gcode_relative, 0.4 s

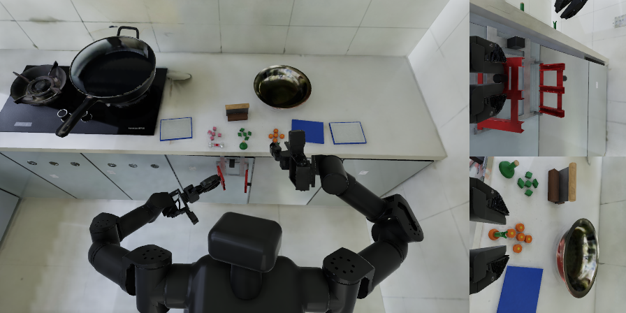R 517 -145 70, 81 13 -58, 16 -99 0, 32. L 453 121 -162, 55 -84 0, -1 -1 -100, 14. Camera -13 26 961, 47 1 -88, 3 -100 0

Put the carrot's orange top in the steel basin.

T1 G91 G1 X0.0 Y0.0 Z0.0 A0.0 B0.0 C0.0 S33.5
T2 G91 G1 X2.8 Y15.2 Z-0.7 A0.1 B-0.1 C-19.1 S0.0
